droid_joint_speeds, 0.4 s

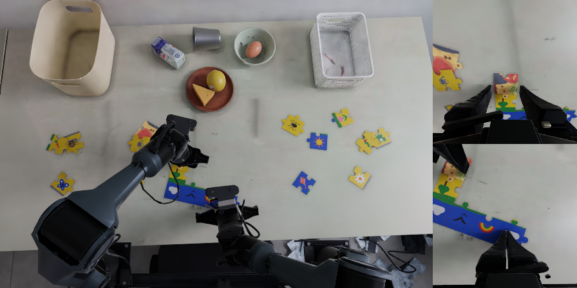R joints 76 106 -46 -40 32 103, 156 -20 16, 38 6 -92, 10 -99 -2, 0. L joints -34 115 -66 -1 48 -19, 290 103 26, 2 0 -100, -25 -97 -1, 59. Camera 156 7 834, 21 -1 -98, -1 -100 0

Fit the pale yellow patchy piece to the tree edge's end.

[0.00, 0.00, 0.00, 0.00, 0.00, 0.00, 1.00, 0.00, 0.06, 0.03, 0.00, -0.09, 0.00, 0.84]
